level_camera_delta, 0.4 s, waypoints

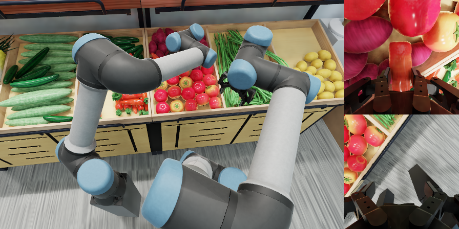R 258 645 481, 0 100 -4, 72 -2 -70, 85. L -34 795 831, -56 81 14, -43 -15 -89, 34. Camera 1539, 2 85 53, 100 -2 0

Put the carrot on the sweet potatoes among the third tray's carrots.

R500500500 L501471501501500499482
